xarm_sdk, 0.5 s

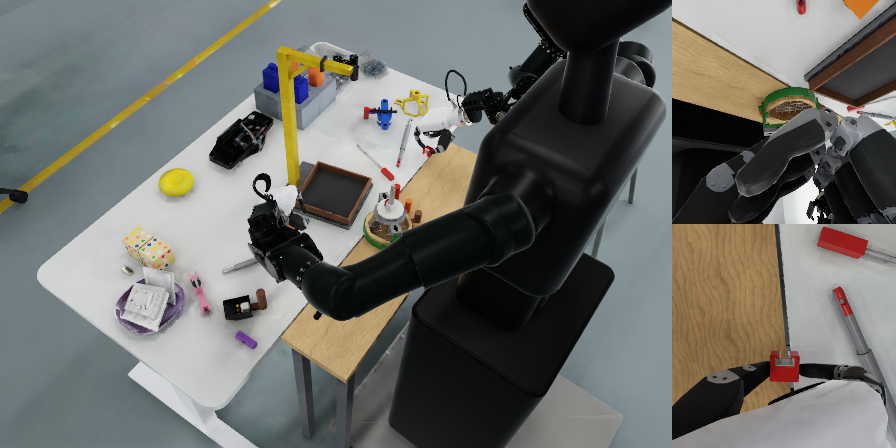R 378 -259 52, 0 26 -97, 100 -1 0, 21, tips -15 123 191, -16 172 200, -26 128 150, -48 134 143, -69 139 137. L 420 196 157, -36 -62 -70, 80 -59 11, 19, tips 57 135 191, 60 178 200, 60 135 146, 80 139 136, 101 145 128. Camera -145 775 1143, 40 -48 -78, -77 -64 0
right.set_servo_cartesian([378.2, -258.6, 52.4, -179.7, -15.0, 89.6])
right.set_gripper_position(188)
right.move_thumb(-14.6, 123.2, 191.0)
right.move_index(-16.2, 172.2, 200.1)
right.move_middle(-26.3, 127.5, 149.7)
right.move_ring(-47.7, 133.9, 143.5)
right.move_little(-68.8, 139.3, 137.3)
left.set_servo_cartesian([420.1, 195.7, 157.4, 170.9, 44.8, 47.2])
left.set_gripper_position(170)
left.move_thumb(57.3, 135.2, 190.8)
left.move_index(60.1, 177.6, 200.4)
left.move_middle(59.8, 135.4, 146.1)
left.move_ring(79.7, 139.3, 136.2)
left.move_little(100.6, 144.6, 128.3)

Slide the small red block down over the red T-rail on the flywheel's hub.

right.set_servo_cartesian([386.7, -245.9, 60.4, -179.6, -14.9, 93.9])
right.set_gripper_position(0)
right.move_index(-16.2, 171.4, 200.0)
left.set_servo_cartesian([420.7, 196.2, 158.3, 170.8, 44.7, 47.2])
left.set_gripper_position(207)
left.move_thumb(57.3, 135.4, 190.7)
left.move_index(60.1, 177.4, 200.4)
